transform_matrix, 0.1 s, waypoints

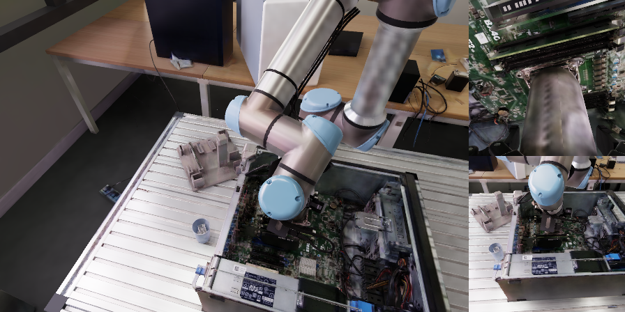R 310 -22 109, -62 16 -77, -26 -97 0, 88. Camera 766 -83 725, -66 -18 -73, -26 97 0
matrix: 0.739 -0.257 -0.623 0.310 -0.198 -0.966 0.165 -0.022 -0.644 0.002 -0.765 0.109; gripper: 0.088

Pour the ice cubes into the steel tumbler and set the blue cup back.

matrix: 0.739 -0.258 -0.623 0.311 -0.196 -0.966 0.168 -0.023 -0.645 -0.002 -0.764 0.109
